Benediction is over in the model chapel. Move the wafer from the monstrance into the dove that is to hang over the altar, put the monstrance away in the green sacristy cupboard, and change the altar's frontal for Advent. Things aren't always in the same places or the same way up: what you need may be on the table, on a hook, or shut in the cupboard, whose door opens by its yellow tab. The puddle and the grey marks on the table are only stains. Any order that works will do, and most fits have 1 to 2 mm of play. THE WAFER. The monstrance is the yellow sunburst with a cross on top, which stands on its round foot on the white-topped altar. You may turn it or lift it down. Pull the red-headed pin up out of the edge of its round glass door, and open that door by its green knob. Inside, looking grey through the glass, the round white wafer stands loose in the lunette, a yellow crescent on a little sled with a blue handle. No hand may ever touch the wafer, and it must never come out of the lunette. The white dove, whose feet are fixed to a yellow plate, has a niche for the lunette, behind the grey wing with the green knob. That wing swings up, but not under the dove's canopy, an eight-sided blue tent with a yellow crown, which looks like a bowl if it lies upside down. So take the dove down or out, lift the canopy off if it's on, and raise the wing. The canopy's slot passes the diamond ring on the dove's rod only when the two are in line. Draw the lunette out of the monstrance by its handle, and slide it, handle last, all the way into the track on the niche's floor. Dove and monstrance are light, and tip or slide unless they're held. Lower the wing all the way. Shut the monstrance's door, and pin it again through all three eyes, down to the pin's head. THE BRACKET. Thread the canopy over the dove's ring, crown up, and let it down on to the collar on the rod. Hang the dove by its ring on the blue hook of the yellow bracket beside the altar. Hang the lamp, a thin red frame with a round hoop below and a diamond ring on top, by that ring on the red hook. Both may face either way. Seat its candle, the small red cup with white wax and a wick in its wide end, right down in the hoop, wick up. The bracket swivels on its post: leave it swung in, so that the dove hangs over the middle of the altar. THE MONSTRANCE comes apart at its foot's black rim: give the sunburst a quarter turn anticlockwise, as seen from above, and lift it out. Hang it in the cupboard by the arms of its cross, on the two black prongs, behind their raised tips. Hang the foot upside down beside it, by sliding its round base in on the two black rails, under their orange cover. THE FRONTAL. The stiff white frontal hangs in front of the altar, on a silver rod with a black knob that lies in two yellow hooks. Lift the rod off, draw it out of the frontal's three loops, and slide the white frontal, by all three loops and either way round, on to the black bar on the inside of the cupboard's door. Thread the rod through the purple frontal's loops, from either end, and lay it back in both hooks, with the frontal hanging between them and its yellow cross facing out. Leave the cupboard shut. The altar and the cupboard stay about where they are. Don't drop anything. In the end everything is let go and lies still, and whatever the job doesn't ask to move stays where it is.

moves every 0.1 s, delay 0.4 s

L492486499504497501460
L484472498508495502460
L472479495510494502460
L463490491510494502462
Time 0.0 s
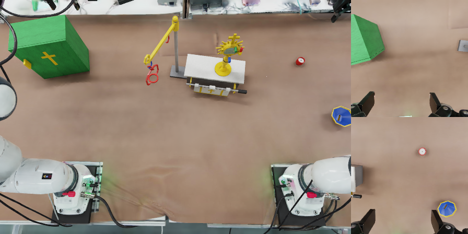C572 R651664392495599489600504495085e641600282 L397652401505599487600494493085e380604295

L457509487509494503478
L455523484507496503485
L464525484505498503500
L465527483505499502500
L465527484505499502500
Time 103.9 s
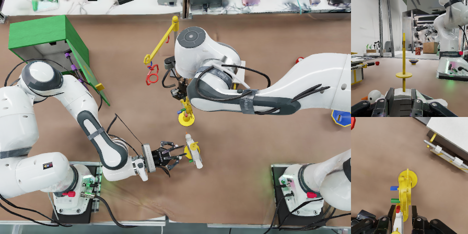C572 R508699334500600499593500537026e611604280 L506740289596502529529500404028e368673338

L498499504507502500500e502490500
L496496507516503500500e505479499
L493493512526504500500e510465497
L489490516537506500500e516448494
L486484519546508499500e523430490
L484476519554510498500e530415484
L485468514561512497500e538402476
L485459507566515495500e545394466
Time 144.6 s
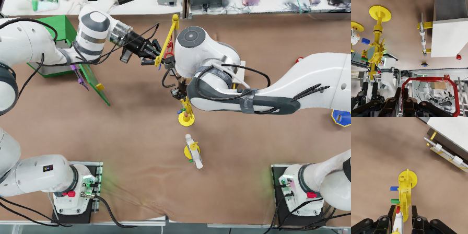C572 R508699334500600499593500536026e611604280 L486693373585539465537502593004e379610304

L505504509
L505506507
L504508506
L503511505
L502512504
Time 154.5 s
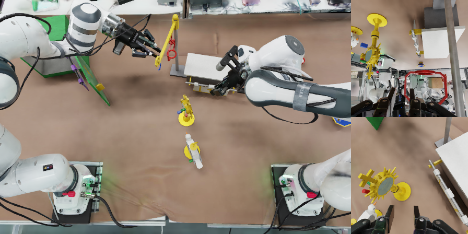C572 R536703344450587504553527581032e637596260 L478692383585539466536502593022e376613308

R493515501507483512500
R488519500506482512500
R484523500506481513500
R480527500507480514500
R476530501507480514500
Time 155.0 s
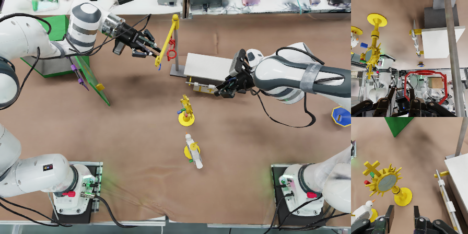C572 R539706345435576501531526591032e639596262 L478692383585539466536502593022e376613308

R473530502507480514500
R469530504507481513500
R469529505506482513500
R469529505506483512500
R471528505505485512500
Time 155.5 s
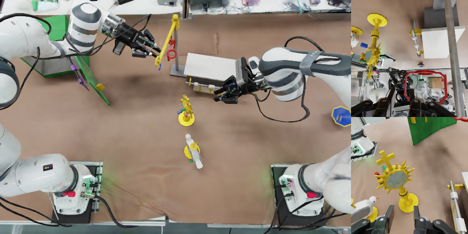C572 R537713341422563492506521598032e635597269 L478692383585539466536502593022e376613308

R473527505505486511500
R475525505505486511500
R476523505504487511500
R476522505504487511500
R476523504504488510500
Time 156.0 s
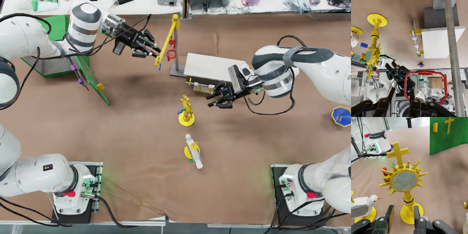C572 R530722339416551480484513598032e624600279 L478692383585539466536502593022e376613308

R474523502503490509500
R472522500502492508500
R472520498501493506500
R476515499500494505500
R478512499500496504500
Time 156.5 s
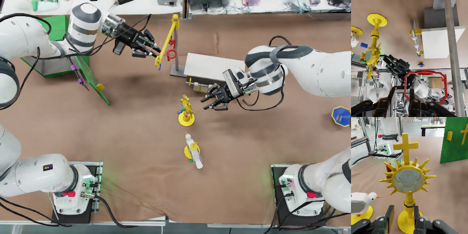C572 R525728338415543471470504595032e615606288 L478692383585539466536502593022e376613308

R480509500499497503500
R480509499499497503500
R480509498499497503500
R480510498499498502500
R480511498499498502500
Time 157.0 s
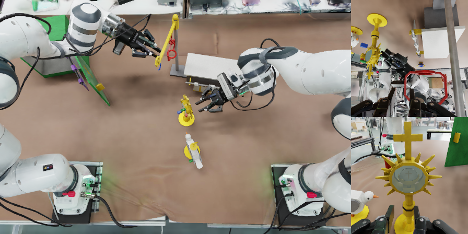C572 R520732337414540468465501594032e610609293 L478692383585539466536502593022e376613308

R482511498
R484511499
R486510500
R487510501
R488509501
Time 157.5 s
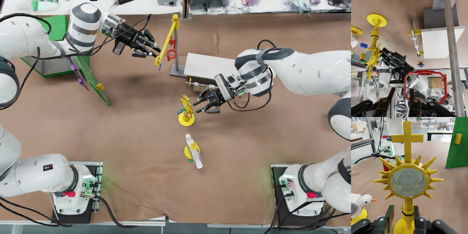C572 R517733336414539467465501594032e608610293 L478692383585539466536502593022e376613308

R488509501
R488509501
R488509501
R488509501
R489509501
R492507501
R496504502
hold
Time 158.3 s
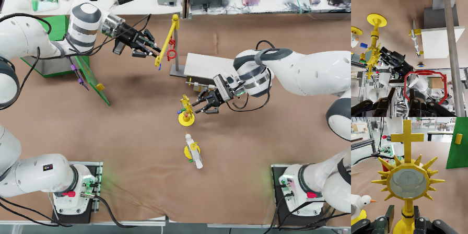C572 R515733335414539467464501593032e607611294 L478692383585539466536502593022e376613308

R502496502
R503494501
R503493500
R503493500
R503494499
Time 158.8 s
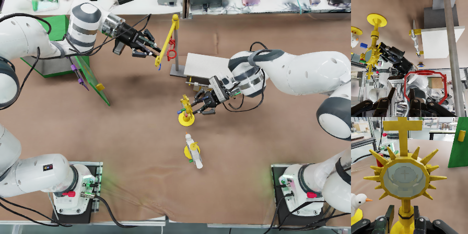C572 R512737335415539465463501593032e604614296 L478692383585539466536502593022e376613308

R502494498
R502494497
R501494497
R501494497
R502494497
